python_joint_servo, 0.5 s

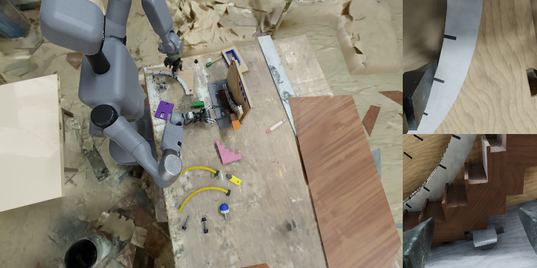R joints -159 -43 83 120 80 38 63, 541 -98 58, 95 21 -25, 16 -97 -19, 72. L joints -85 -70 141 -132 31 -25 11, 286 221 11, 0 1 -100, 41 91 1, 79. Camera 379 -507 1088, 3 26 -96, 100 -8 1
right.servo_j([-2.776, -0.756, 1.455, 2.094, 1.391, 0.655, 1.108])
right.gripper.move(0.072)
left.servo_j([-1.485, -1.216, 2.462, -2.304, 0.544, -0.431, 0.199])
left.gripper.move(0.079)

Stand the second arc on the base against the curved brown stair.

right.servo_j([-2.759, -0.746, 1.433, 2.113, 1.348, 0.617, 1.099])
right.gripper.move(0.056)
left.gripper.move(0.038)
